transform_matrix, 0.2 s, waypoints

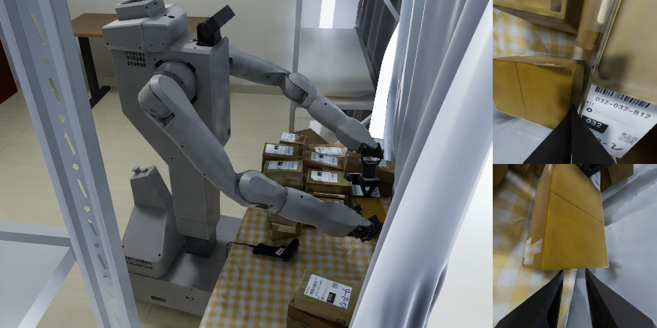R 772 -11 70, 33 74 -59, 70 23 68, 32. L 728 169 89, 8 -29 -95, -31 90 -30, 0. Base. Camera 619 -1333 1225, -23 79 -56, 96 28 0
right matrix: -0.636 0.696 0.333 0.772 0.635 0.227 0.738 -0.011 0.438 0.681 -0.586 0.070; gripper: 0.032
left matrix: -0.946 -0.315 0.080 0.728 -0.324 0.901 -0.289 0.169 0.019 -0.299 -0.954 0.089; gripper: 0.000
base: 0.000 0.000 0.000

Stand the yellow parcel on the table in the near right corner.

right matrix: -0.651 0.691 0.316 0.768 0.611 0.229 0.758 -0.003 0.451 0.686 -0.571 0.083
left matrix: -0.948 -0.307 0.080 0.726 -0.315 0.885 -0.342 0.147 0.034 -0.349 -0.936 0.100
